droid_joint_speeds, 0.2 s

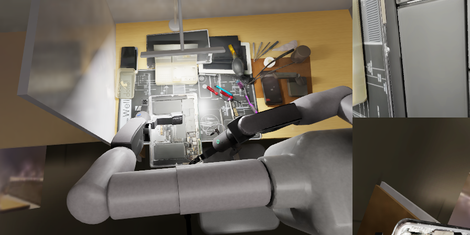R joints 48 -7 -100 -89 -41 -14 54, 91 265 22, -23 48 -85, -35 77 53, 70. L joints -32 91 89 -99 3 7 10, 357 468 9, 69 -1 -72, -72 5 -69, 0. Camera 12 361 899, 29 -2 -96, -8 -100 0

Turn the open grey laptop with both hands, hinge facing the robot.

[-0.03, 0.01, -0.01, 0.02, -0.04, -0.08, -0.15, 0.00, -0.02, -0.04, -0.02, 0.10, 0.13, -0.18, -0.03, 1.00]
